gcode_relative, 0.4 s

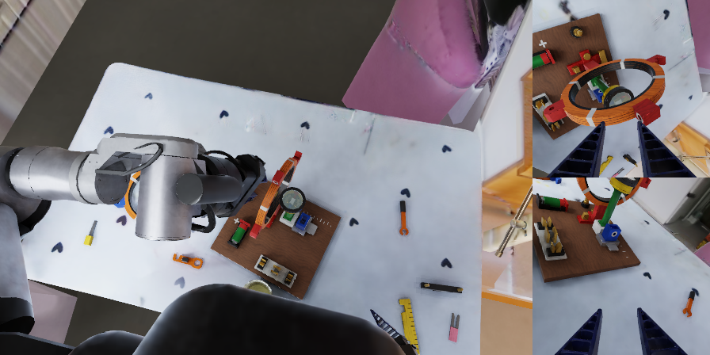R 180 -220 126, 78 50 -37, 62 -64 44, 35. L 363 56 278, 42 -25 -87, 77 -42 48, 34. Camera 140 -12 915, 36 8 -93, 23 -97 0

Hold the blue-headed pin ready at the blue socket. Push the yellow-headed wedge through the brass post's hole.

T1 G91 G1 X-10.0 Y-11.9 Z-8.9 A2.3 B3.3 C-3.8 S35.3
T2 G91 G1 X0.4 Y20.3 Z-12.2 A-5.9 B7.9 C13.1 S34.4
